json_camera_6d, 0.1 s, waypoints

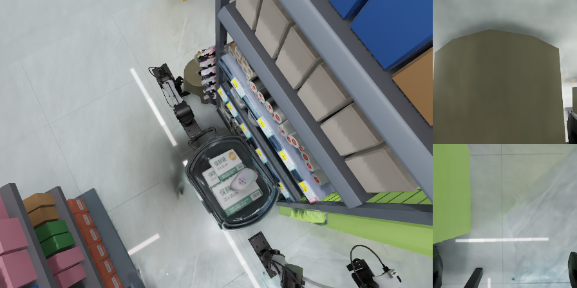R 564 491 925, 39 -4 92, 51 84 -18, 98. L -220 -418 1804, 73 -6 68, -29 -93 22, 98. Camera 1316, 0 -21 -98
{"right": {"position": [0.564, 0.491, 0.925], "rotation": [0.767, -0.540, -0.346, 0.512, 0.841, -0.177], "gripper": 0.098}, "left": {"position": [-0.220, -0.418, 1.804], "rotation": [-0.617, 0.357, 0.701, -0.287, -0.932, 0.221], "gripper": 0.098}}

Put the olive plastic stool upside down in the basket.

{"right": {"position": [0.504, 0.456, 0.885], "rotation": [0.728, -0.497, -0.472, 0.440, 0.867, -0.234], "gripper": 0.098}, "left": {"position": [-0.209, -0.417, 1.802], "rotation": [-0.582, 0.373, 0.723, -0.322, -0.922, 0.216], "gripper": 0.098}}
